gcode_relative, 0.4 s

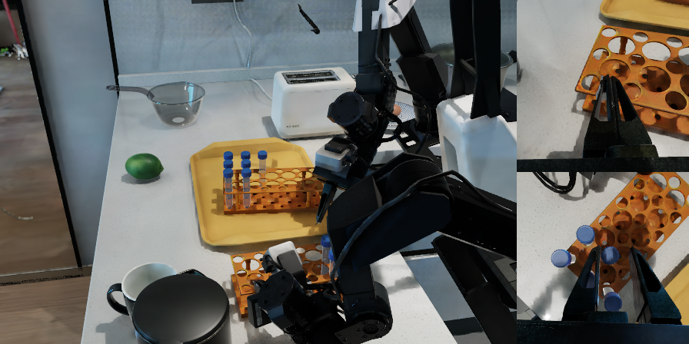R 303 52 141, 45 48 -75, 74 -68 1, 25. L 430 120 67, 38 -88 -30, -92 -38 -4, 0. Camera 491 745 658, -8 -85 -51, -100 10 0

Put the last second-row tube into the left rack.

T1 G91 G1 X18.7 Y-75.0 Z26.4 A-0.2 B0.0 C-2.5 S24.6
T2 G91 G1 X-0.6 Y0.2 Z0.1 A0.0 B-0.2 C0.2 S0.0
